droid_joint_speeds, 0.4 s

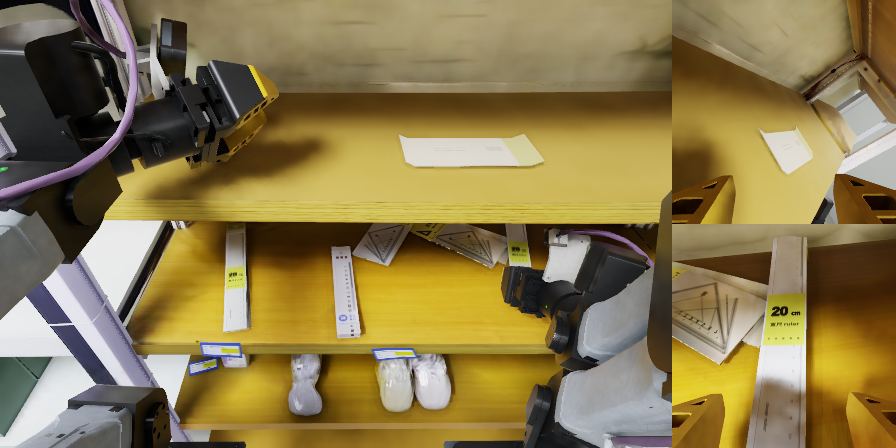R joints -27 72 2 41 -18 -8, 272 -312 43, 88 -11 -46, -13 -99 -2, 58. L joints -3 43 43 -1 50 -50, 247 89 350, 60 -80 -1, -50 -39 77, 45. Camera -155 6 526, 76 1 -65, 0 -100 -1

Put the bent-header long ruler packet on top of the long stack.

[0.13, 0.08, 0.02, -0.01, 0.11, 0.03, 0.37, 0.00, 0.00, 0.00, 0.00, 0.00, 0.00, 0.51]
